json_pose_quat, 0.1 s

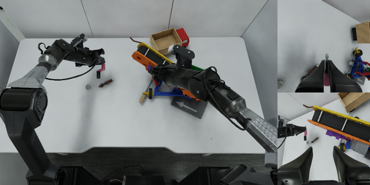R 338 -56 250, 54 46 -71, 3 -85 -53, 41. L 474 177 113, 32 -50 -80, 8 -83 55, 6. Camera 2 -3 847, 40 2 -92, 1 -100 -2
{"right": {"position": [0.338, -0.056, 0.250], "rotation": [0.267, -0.922, 0.065, -0.273], "gripper": 0.041}, "left": {"position": [0.474, 0.177, 0.113], "rotation": [0.279, 0.946, 0.084, 0.144], "gripper": 0.006}}

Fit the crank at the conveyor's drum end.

{"right": {"position": [0.350, -0.015, 0.243], "rotation": [0.291, -0.917, 0.045, -0.269], "gripper": 0.040}, "left": {"position": [0.460, 0.141, 0.139], "rotation": [0.338, 0.923, 0.121, 0.136], "gripper": 0.000}}
